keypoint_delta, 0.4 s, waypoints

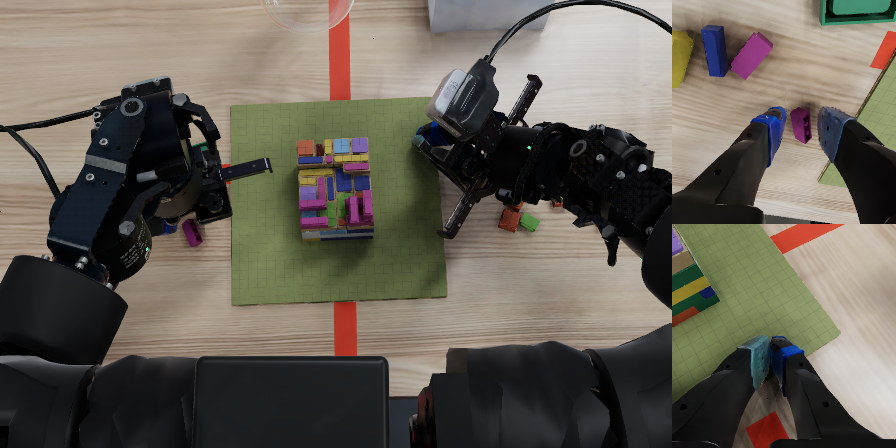R 67 836 335, -68 62 40, 51 0 86, 0. L -147 836 259, -1 100 1, 97 0 26, 21. Camera 849, -1 96 29, 100 1 0

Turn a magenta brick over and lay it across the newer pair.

R499499501499498500499498500 L500499502506499501497500499
